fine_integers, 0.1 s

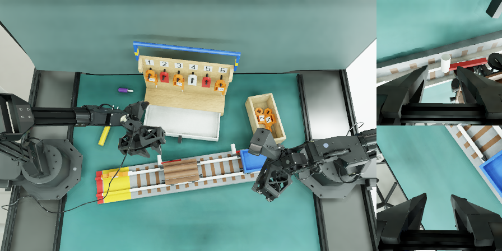R -76 -179 202, -18 43 -88, 78 -49 -40, 32. L 43 125 66, -29 -40 -87, 15 -92 37, 37. Camera -198 26 1035, 33 -2 -94, -1 -100 1
-7563,-17891,20215,-23601,-12182,-564,3178,4336,12476,6628,27050,1244,-4417,3746

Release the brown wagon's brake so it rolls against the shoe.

-7562,-17905,20196,-23600,-12186,-565,3196,4120,12135,7032,26919,1076,-4376,3924
